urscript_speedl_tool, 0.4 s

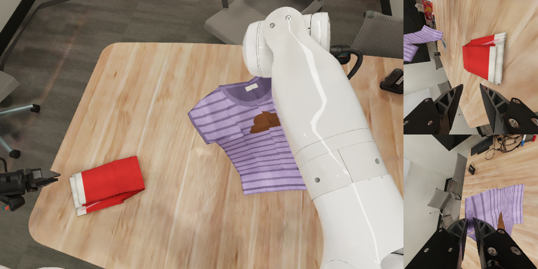R 200 482 420, 37 75 55, 1 59 -81, 12. L -477 927 331, 75 57 35, -55 82 -16, 33. Camera 1054, 0 89 46, 100 0 0

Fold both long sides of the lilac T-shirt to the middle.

speedl(in_tool([-0.014, -0.006, -0.050, 0.07, -0.01, -0.01]), a=5) # right
rq_move(255) # right
speedl(in_tool([0.000, 0.000, 0.000, 0.00, 0.00, 0.00]), a=5) # left
rq_move(148) # left
